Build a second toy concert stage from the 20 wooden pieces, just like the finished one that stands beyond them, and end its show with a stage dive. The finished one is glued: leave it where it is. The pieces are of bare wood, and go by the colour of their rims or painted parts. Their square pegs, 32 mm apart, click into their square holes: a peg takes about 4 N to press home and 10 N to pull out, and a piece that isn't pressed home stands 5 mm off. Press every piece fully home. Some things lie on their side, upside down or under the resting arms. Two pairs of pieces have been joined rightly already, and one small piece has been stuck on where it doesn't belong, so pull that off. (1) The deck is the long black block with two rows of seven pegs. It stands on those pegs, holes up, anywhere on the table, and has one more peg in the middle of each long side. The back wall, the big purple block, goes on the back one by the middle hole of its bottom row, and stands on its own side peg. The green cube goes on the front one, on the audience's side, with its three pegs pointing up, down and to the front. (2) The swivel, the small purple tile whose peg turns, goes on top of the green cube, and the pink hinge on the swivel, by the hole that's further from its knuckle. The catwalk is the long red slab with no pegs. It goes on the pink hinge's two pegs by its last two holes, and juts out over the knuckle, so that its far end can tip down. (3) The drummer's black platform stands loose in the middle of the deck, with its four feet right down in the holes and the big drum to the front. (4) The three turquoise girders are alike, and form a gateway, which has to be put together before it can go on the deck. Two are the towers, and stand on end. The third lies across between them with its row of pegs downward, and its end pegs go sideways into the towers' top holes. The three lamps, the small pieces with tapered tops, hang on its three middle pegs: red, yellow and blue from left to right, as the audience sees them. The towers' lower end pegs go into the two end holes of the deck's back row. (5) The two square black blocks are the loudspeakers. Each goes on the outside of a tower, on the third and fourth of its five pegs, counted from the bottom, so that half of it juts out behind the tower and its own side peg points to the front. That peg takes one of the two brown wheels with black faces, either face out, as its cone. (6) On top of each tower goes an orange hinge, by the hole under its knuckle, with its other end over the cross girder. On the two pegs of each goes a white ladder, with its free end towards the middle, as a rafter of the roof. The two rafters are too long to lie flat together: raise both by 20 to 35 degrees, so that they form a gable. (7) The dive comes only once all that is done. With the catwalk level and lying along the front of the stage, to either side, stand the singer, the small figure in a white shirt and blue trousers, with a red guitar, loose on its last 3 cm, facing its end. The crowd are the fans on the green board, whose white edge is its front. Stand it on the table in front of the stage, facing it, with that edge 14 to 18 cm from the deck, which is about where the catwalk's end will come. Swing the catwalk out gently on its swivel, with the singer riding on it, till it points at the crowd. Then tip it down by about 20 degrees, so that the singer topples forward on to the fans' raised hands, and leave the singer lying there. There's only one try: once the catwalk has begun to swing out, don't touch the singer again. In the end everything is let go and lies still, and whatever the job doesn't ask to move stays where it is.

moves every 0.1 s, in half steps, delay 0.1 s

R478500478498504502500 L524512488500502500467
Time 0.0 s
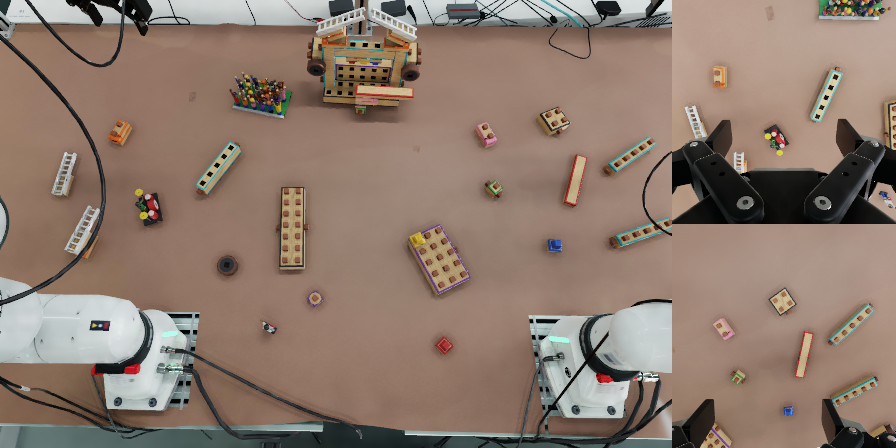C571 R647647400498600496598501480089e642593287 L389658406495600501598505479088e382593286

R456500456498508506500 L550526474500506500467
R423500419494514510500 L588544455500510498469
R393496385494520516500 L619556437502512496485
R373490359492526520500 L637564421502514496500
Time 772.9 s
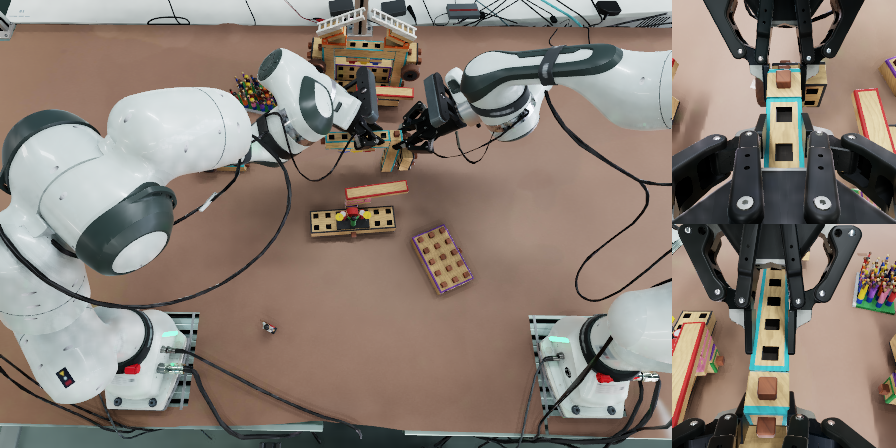C571 R529726385425566494492500600032e638610317 L521720385564576504507500400032e421611300

R524506502 L498500500500498500519
R524506502 L502498494498498500512
R524506502 L512490484
R524506502 L516488482
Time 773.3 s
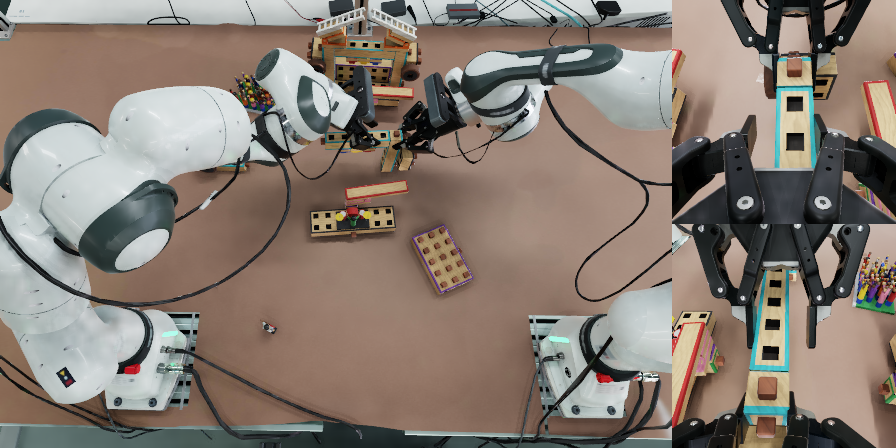C571 R529726385425566494492500600032e638610317 L519721387563577506508501400051e421611301

R524506502 L514488482
R524506502 L514488484
R524506502 L512488486
R524506502 L508488492
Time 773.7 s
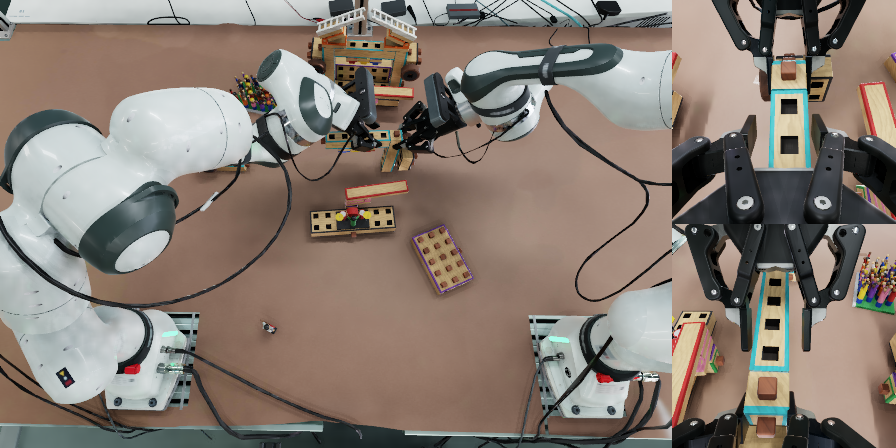C571 R530726385425566494492500600032e638610317 L520721386563577505507501400051e421611300

R522506502 L504490496
R522506502 L500492498
R522506502
R522506502
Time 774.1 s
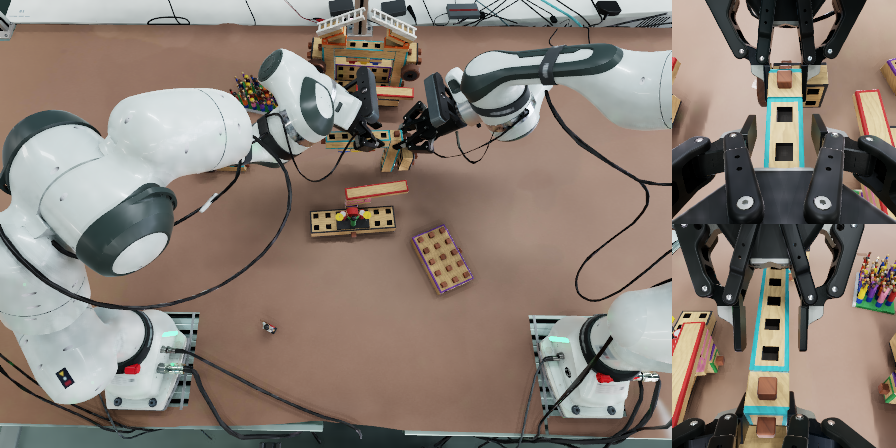C571 R530726385425566494492500600032e638610317 L521719385564577505508500400051e421611300

R522506502 L496502498
R522506502 L496504498
R522506502 L496504498
R522506502 L496502498
R522506502
R522506502
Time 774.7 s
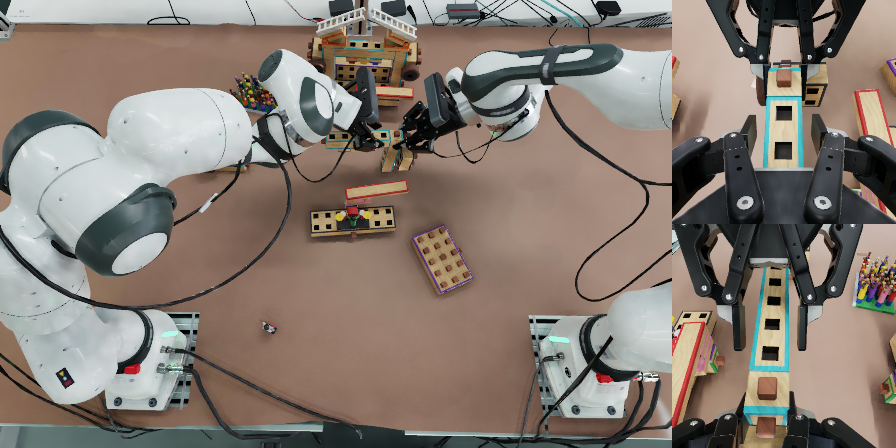C571 R530726385425566494492500600032e638610317 L521720385564577505508500400051e420610299

R522506502
R522506502
R522506502 L480476500500502500505
R522506502 L462452498500502500505
R522506502 L438412496
R522506502 L418382493
R522506502 L384388491
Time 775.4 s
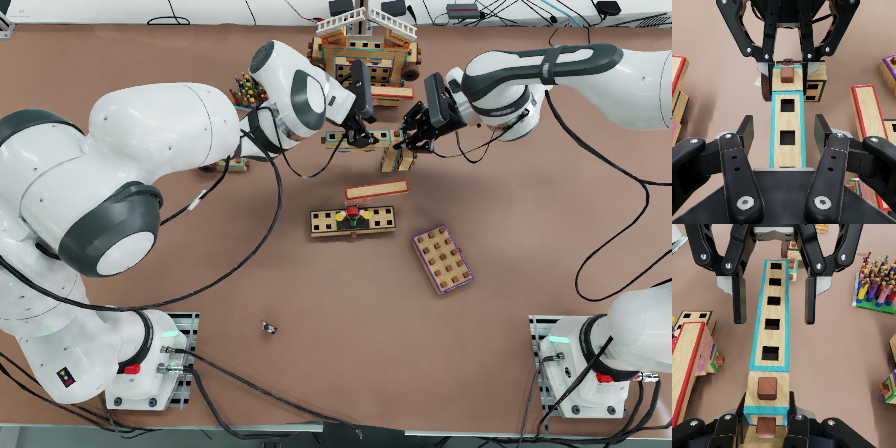C571 R530726385425566494492500600032e638610317 L515711386564577505507501400056e414606297

R522506502 L356408489498500496500
R522506502 L332448487
R522506502 L322478487500504496500
R522506502 L322494489502508496500
